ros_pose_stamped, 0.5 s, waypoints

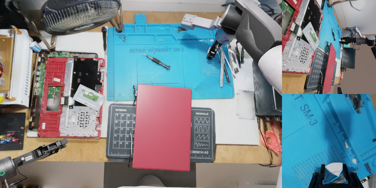R 541 -202 16, 0 0 -100, 90 -44 0, 39. L 183 289 151, 43 -80 -42, 20 -38 91, 33. Camera 163 52 987, 21 1 -98, 2 -100 0
right_pose: {position: {x: 0.5409, y: -0.2022, z: 0.0161}, orientation: {x: 0.850, y: 0.527, z: 0.001, w: 0.001}}
right_gripper: {position: 0.0390}
left_pose: {position: {x: 0.1834, y: 0.2893, z: 0.1507}, orientation: {x: 0.818, y: 0.206, z: 0.134, w: 0.520}}
left_gripper: {position: 0.0332}

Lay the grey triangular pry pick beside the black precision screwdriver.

right_pose: {position: {x: 0.5403, y: -0.2021, z: 0.0220}, orientation: {x: 0.851, y: 0.525, z: 0.004, w: -0.005}}
right_gripper: {position: 0.0000}
left_pose: {position: {x: 0.1834, y: 0.2895, z: 0.1505}, orientation: {x: 0.819, y: 0.201, z: 0.130, w: 0.522}}
left_gripper: {position: 0.0343}
